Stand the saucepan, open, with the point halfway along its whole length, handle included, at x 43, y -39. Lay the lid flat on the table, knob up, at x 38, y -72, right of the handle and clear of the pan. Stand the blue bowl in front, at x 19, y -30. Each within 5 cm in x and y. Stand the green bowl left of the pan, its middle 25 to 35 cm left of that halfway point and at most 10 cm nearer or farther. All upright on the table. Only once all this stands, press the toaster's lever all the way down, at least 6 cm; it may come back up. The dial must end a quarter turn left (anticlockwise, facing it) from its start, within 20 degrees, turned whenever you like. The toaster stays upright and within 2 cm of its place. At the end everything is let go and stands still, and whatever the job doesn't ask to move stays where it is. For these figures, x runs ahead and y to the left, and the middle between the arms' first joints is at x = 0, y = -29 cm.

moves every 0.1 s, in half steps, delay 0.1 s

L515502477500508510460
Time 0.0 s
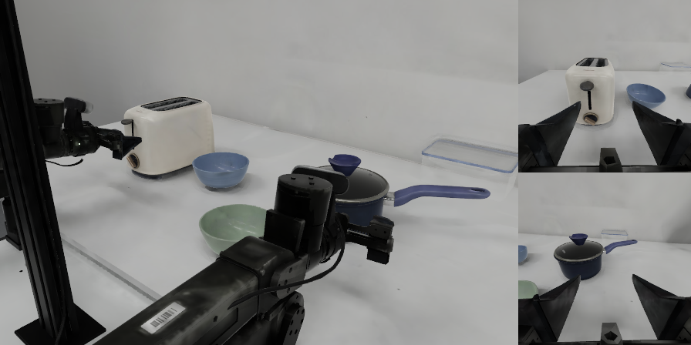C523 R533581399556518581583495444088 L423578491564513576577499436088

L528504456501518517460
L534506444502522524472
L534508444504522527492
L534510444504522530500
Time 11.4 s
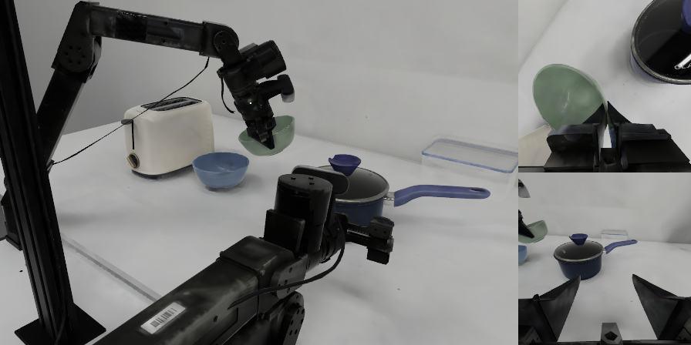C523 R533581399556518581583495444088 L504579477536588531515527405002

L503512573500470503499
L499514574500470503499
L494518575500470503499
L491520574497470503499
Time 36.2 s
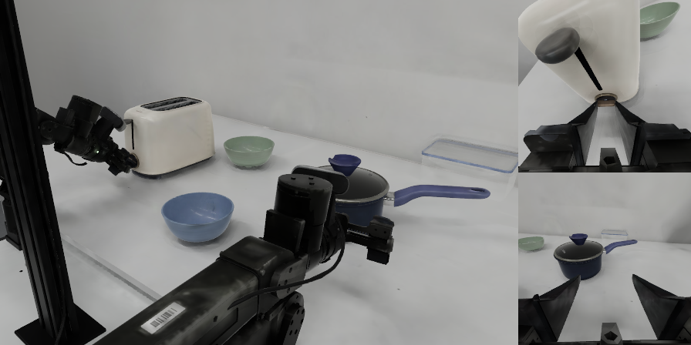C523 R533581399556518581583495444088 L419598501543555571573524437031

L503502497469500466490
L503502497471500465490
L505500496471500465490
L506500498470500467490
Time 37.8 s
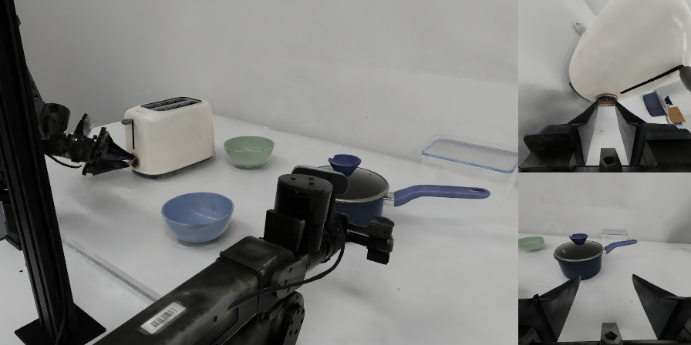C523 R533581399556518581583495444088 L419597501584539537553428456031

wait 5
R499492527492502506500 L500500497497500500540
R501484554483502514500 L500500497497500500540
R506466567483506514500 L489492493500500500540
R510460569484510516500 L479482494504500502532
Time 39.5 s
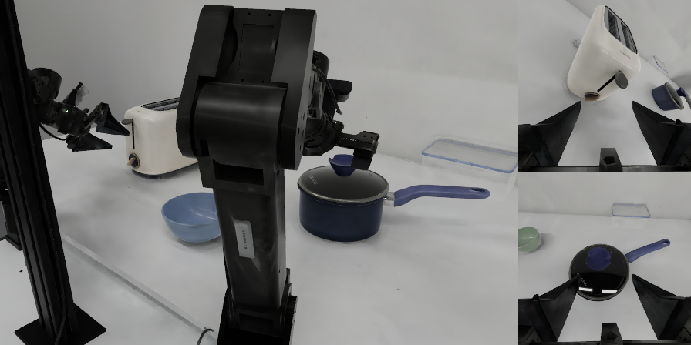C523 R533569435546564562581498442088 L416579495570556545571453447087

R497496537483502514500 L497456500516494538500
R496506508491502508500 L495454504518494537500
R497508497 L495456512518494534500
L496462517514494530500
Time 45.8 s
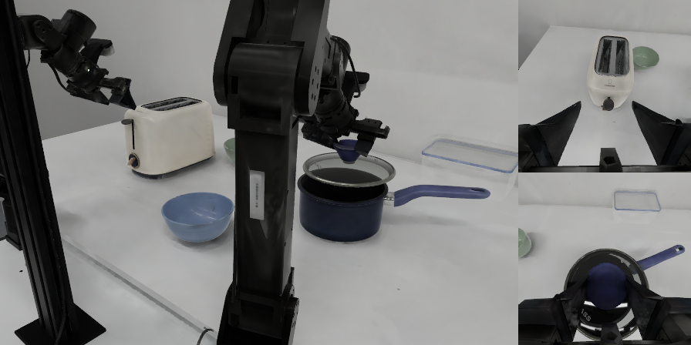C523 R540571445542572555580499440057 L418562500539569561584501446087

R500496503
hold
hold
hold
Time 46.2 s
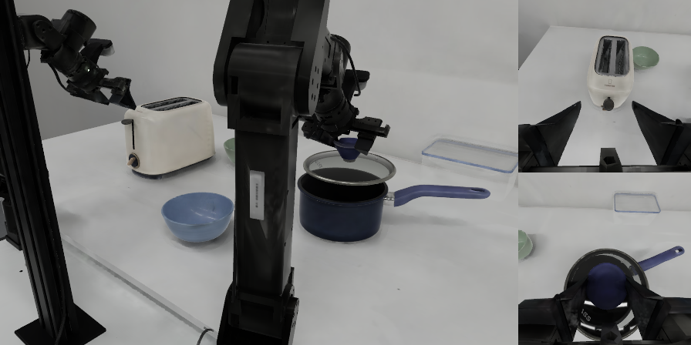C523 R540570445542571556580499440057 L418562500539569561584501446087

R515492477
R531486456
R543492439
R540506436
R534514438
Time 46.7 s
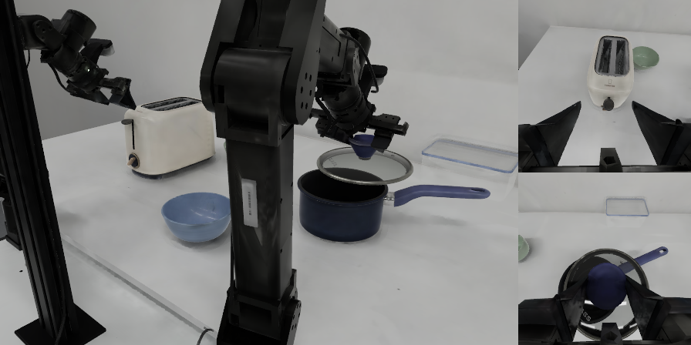C523 R547567436543570556579500439057 L418562500539569561584501446087

R536514439
R537512441
R537512441
R537512441498498501490
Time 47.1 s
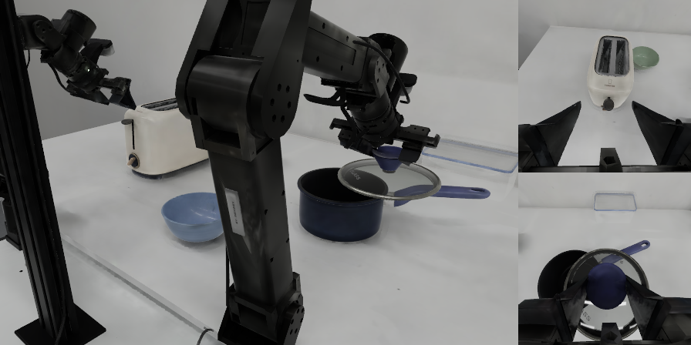C523 R557569422544571555579499438057 L418562500539569561584501446087

R537512444
R535518445
R534524446498498501490
R533536455
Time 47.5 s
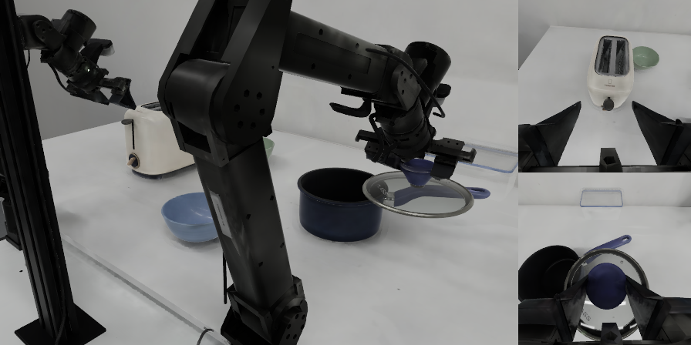C523 R565572411545572554577499437057 L418562500539569561584501446087

R535544464501500502490
R535552474
R536556481501500502490
R537558488
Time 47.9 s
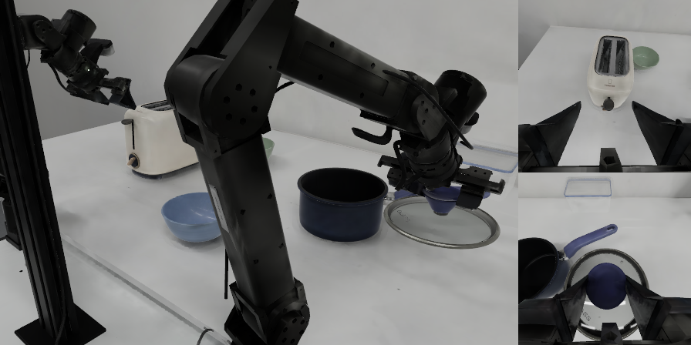C523 R571580405546572552576499435057 L418562500539569561584501446087

R538556492
R523536499
R517532502504498499490
R517534504
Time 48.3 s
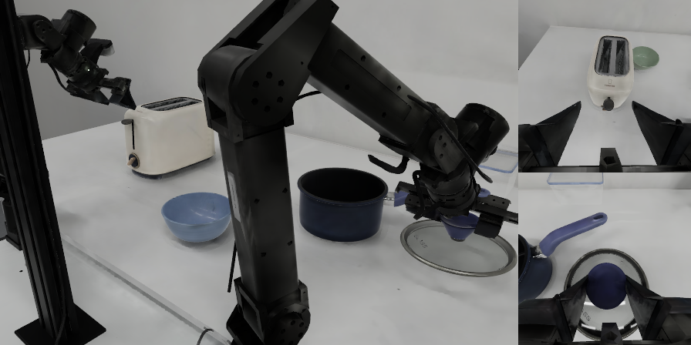C523 R577588404547571552576498435057 L418562500539569561584501446087

R517542499
R508528501
R503522503
R499524506
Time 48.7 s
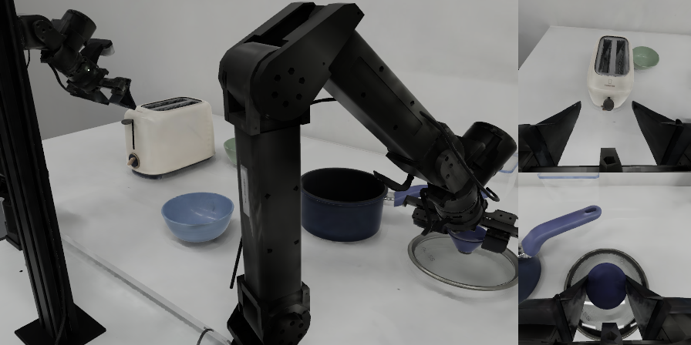C523 R581594403547571552575498434057 L418562500539569561584501446087

R497528503
R497524503
R497520503
R497520503
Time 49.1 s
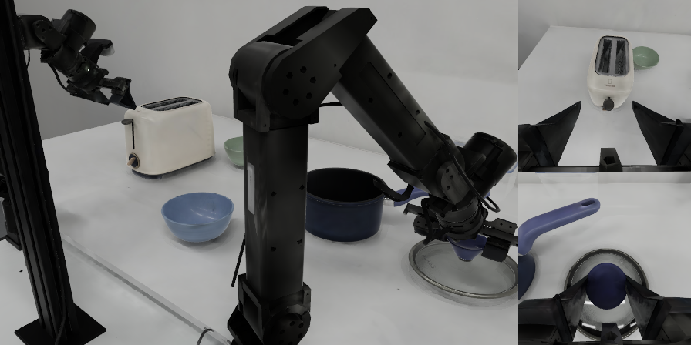C523 R581597403547571552575498434057 L418562500539569561584501446087

R496522501501498504490
R496520501
R494514502
R494508502
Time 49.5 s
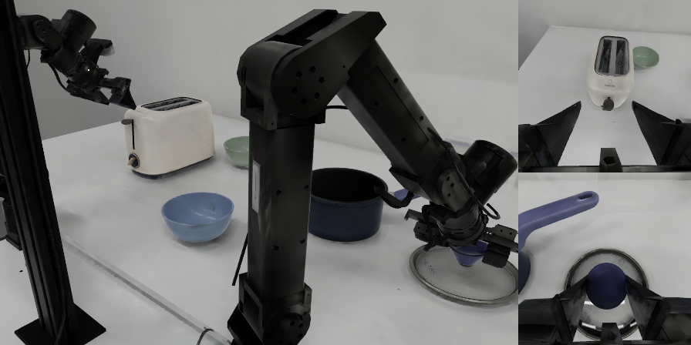C523 R582599403547571552575498434057 L418562500539569561584501446087

R494508502
R493508501
R493508501
R493508501
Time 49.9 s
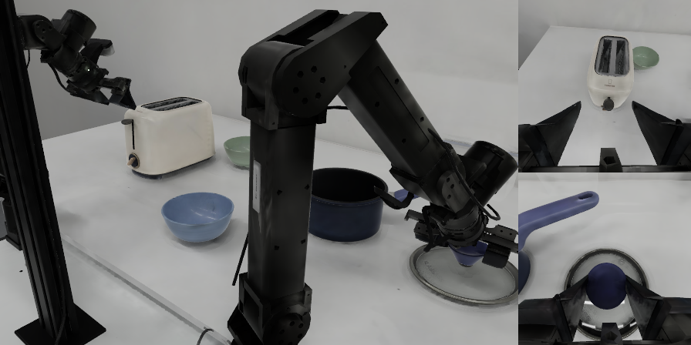C523 R582599403547571553576499434057 L418562500539569561584501446087

R494506499
R496506498
R496506498
R496506498
R496506498
R496506498
R496504498
R496504498
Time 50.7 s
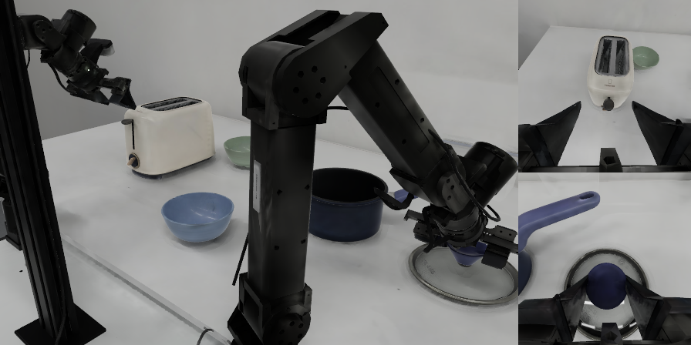C523 R581600404546571554576500435057 L418562500539569561584501446087

R497504500
R497504500
R499504498
R499504498
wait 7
R497500497500500500531
R496500498500500500531
R492488491500500500526
R497466490503500495507
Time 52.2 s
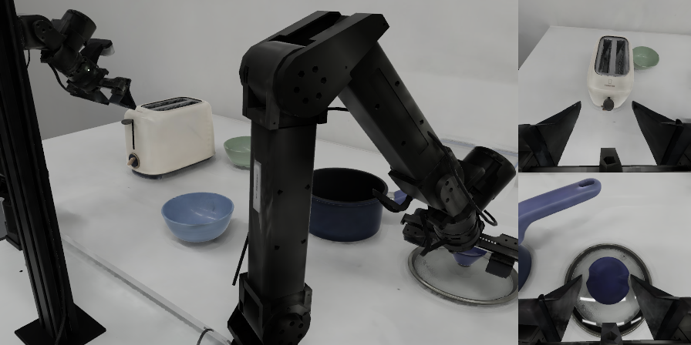C523 R579602402544574552576501435086 L418562500539569561584501446087

R486444480503502495500
R477432475502500499500
R472434492498500504500
R473444512496502508500
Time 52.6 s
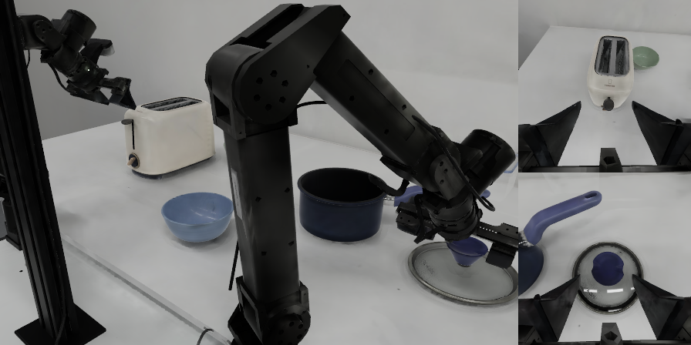C523 R574592398543575551575501434086 L418562500539569561584501446087

R466454531496504508500
R461458540496506508500
R457460548496506508500
R457462548496506508500
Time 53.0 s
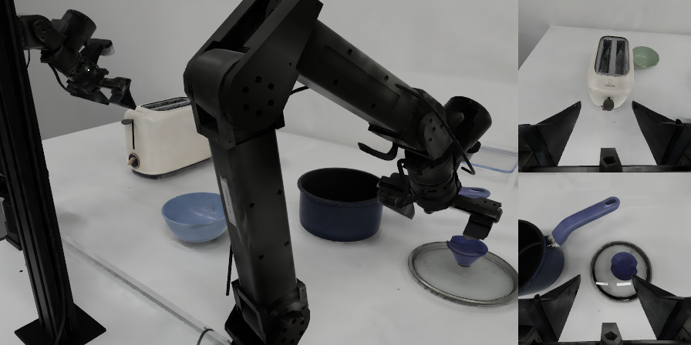C523 R565587406536581546576503435086 L418562500539569561584501446087

R457464548496506508500
R458466550498506510500
R461470547498508510500
R469476541499508508500
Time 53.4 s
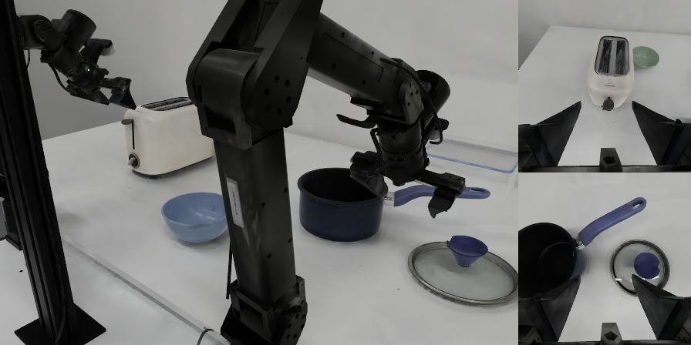C523 R555583415530586542575506434086 L418562500539569561584501446087

R477478535499506506500
R491482520503506500500
R495482519503504500500
R497482521
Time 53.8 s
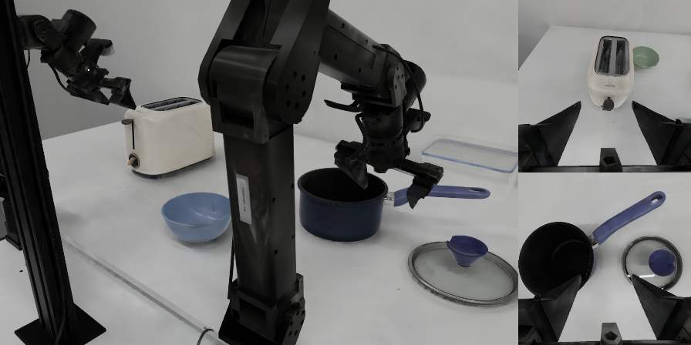C523 R550582419526589538574507433086 L418562500539569561584501446087

R493482524506504501500
R495482519506504501500
R498482520
R498482520504504499500
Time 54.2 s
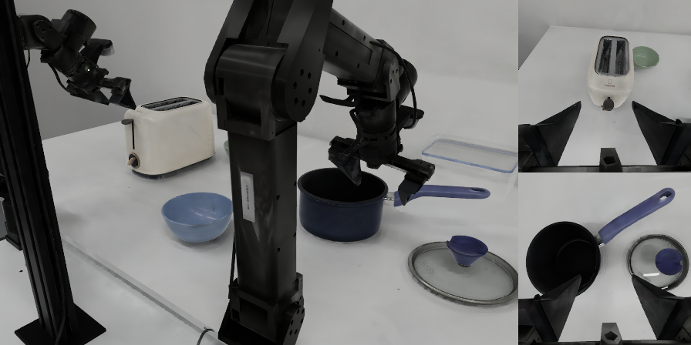C523 R548582422524589538573509432086 L418562500539569561584501446087

R500484518
R500484518504504499500
R503484513
R508484509505502496500
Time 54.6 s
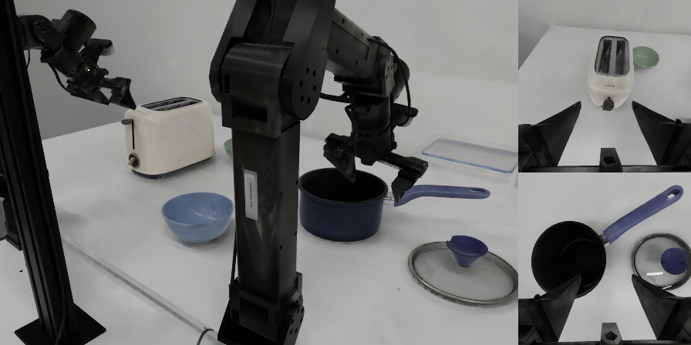C523 R546582423523590536573509432086 L418562500539569561584501446087

R509484508506502495500
R509484508506502495500
R509484508506502495500
R512484508506502495500
R509486508507502496500
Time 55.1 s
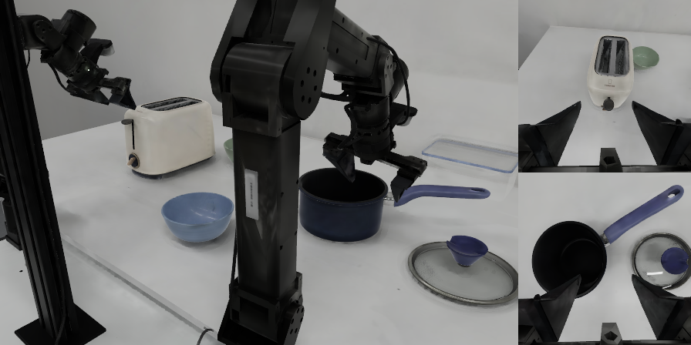C523 R546581424523590537573509432086 L418562500539569561584501446087

R507490505
R503496503
hold
hold
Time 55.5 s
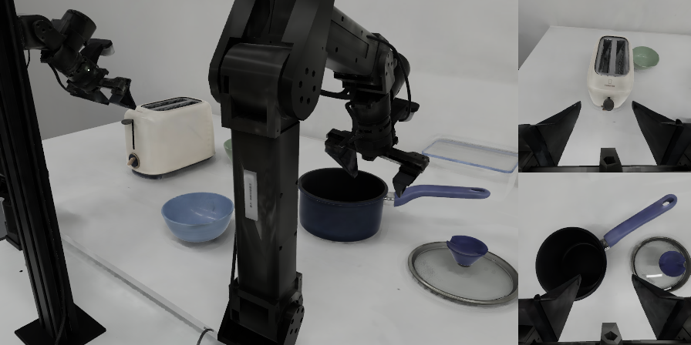C523 R547580424525589539572510431086 L418562500539569561584501446087

R506520508500500500460
R510542515500500500460
R511554517498500501461
R511544517500500500481
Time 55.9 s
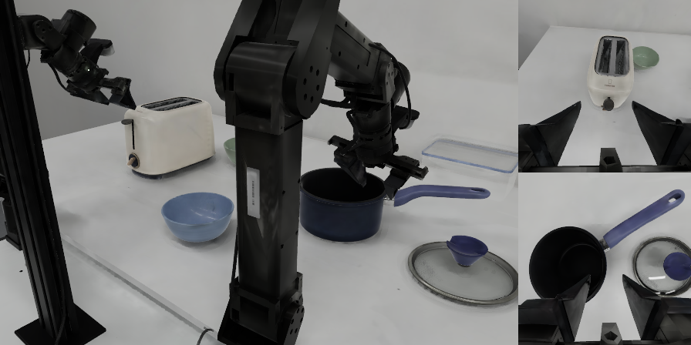C523 R549586426524589538572509431042 L418562500539569561584501446087

R511534517502500499493
R506520511
R505518506
R505518506
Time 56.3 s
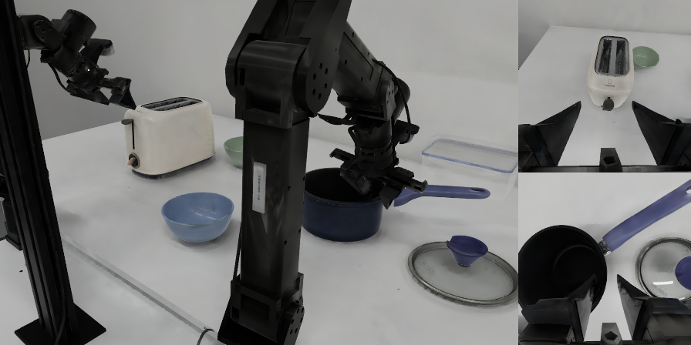C523 R550591429525589539572510431035 L418562500539569561584501446087

R505520506
R504518507
R502516506
R502518506
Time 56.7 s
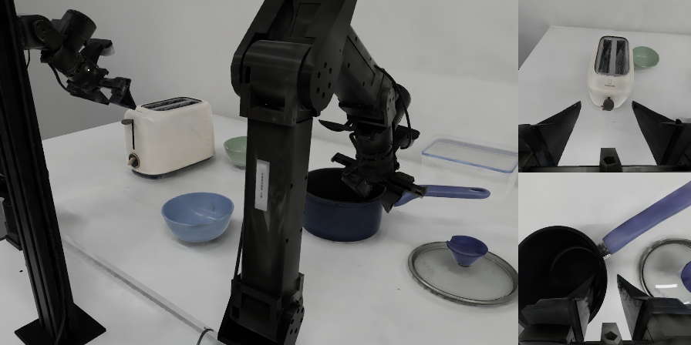C523 R551593430525589539572510431035 L418562500539569561584501446087

R502518506
R503512503
R500506500
R499504498
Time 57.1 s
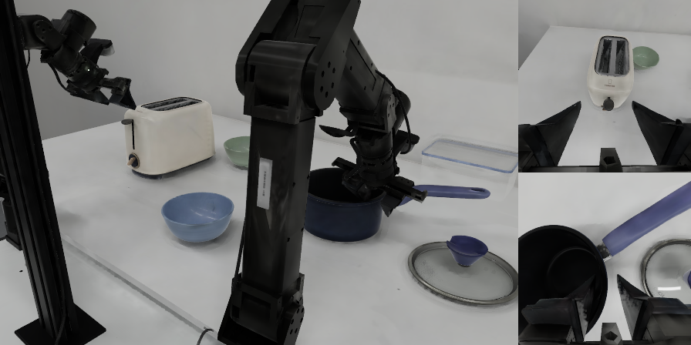C523 R552595431525589539572510431035 L418562500539569561584501446087

R499504498
R499504498
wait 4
R500500500500500500465
R498500501500500500465
R500500500500500500479
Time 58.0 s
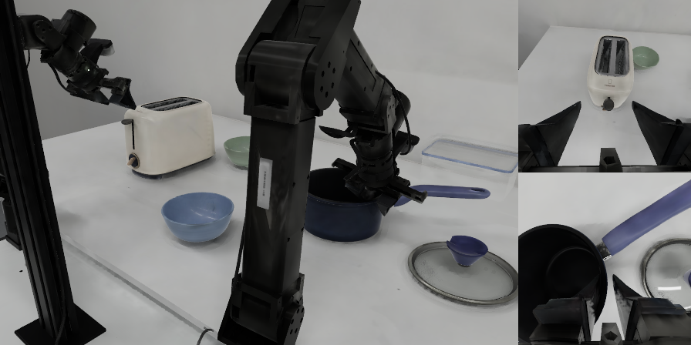C523 R552595431525589539572510431005 L418562500539569561584501446087

hold
hold
hold
R499482498
R497462500
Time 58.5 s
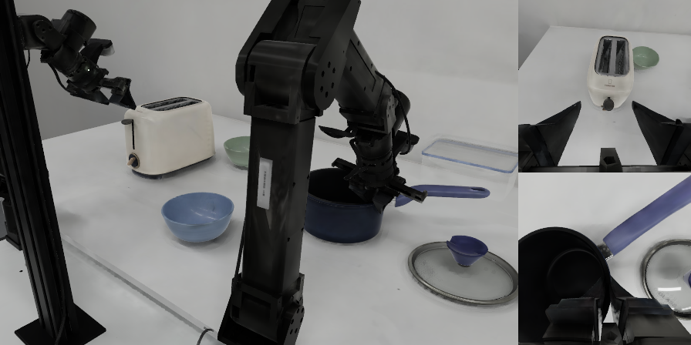C523 R551595430525589538572509431005 L418562500539569561584501446087

R494452508
R492444522506498498496
R497450531512498495496
R503460529515498496496
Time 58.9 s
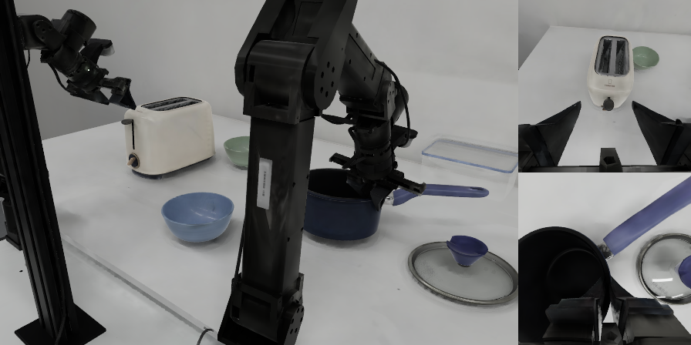C523 R549591429523592533572507431005 L418562500539569561584501446087

R508470522513500494496
R508470522512500495496
R509470524513500494496
R509470524513500494496
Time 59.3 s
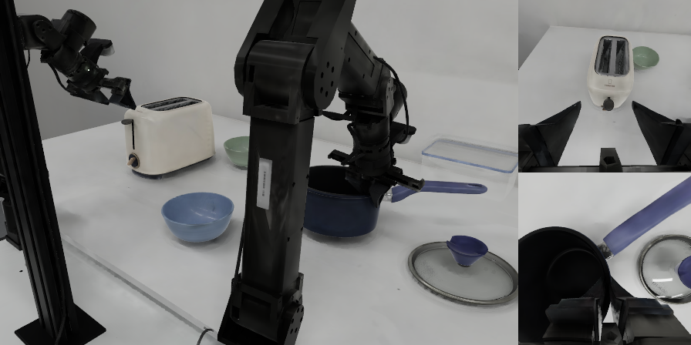C523 R549591429523592533572507431005 L418562500539569561584501446087

R507476521512500495496
R503484516509498498496
R499492508
R498496504
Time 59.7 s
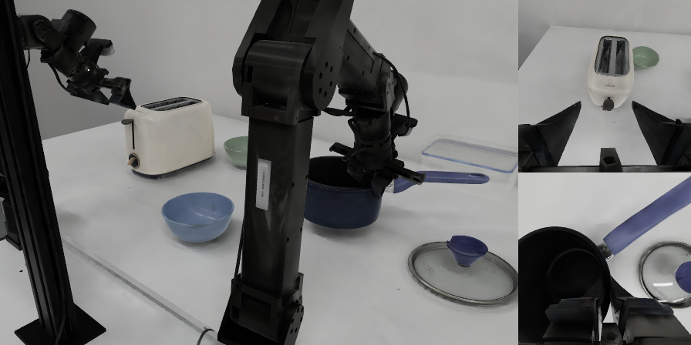C523 R550588431524590537572509431005 L418562500539569561584501446087

R500496503
hold
hold
hold
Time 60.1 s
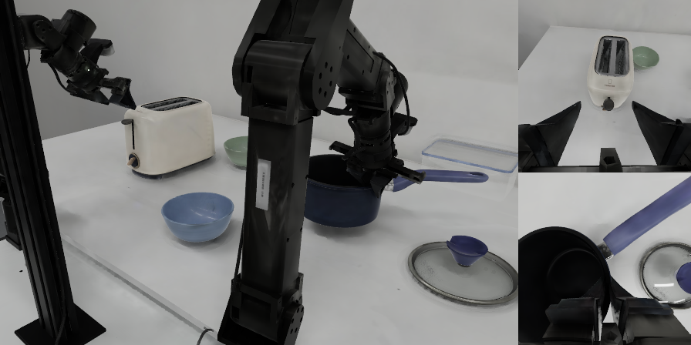C523 R550588432524589538573509432005 L418562500539569561584501446087

hold
R484496516
R469494531500496500496
R454496545500492500496
R450504544498490501496
R453510541496488501496
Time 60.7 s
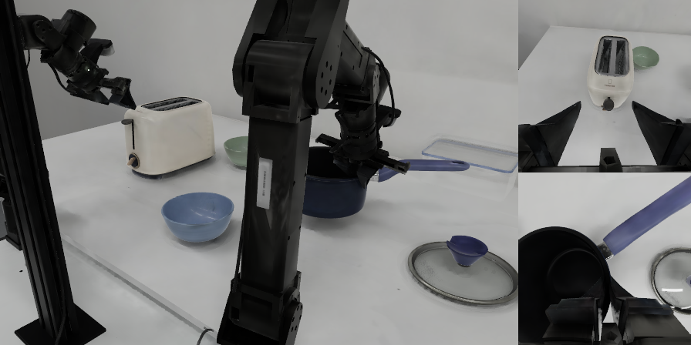C523 R542586440522589541577510437005 L418562500539569561584501446087

R455512543496486501496
R456512544497488500496
R458512540497492500496
R472508526
